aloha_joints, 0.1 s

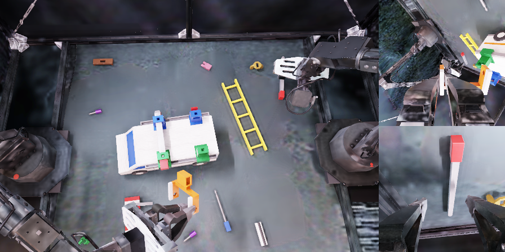R joints -49 -8 48 165 -42 61, 248 -315 51, 24 -3 -97, 16 99 1, 50. L joints -42 4 15 66 61 40, -163 24 255, 37 -80 -48, 52 60 -60, 6. Camera -188 29 822, 34 -2 -94, -3 -100 1
[-0.734, 0.064, 0.256, 1.153, 1.072, 0.696, 0.08, -0.864, -0.145, 0.835, 2.875, -0.729, 1.068, 0.72]

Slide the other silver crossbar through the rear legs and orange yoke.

[-0.734, 0.064, 0.256, 1.153, 1.072, 0.696, 0.00, -0.890, -0.052, 0.861, 2.830, -0.613, 1.102, 0.73]
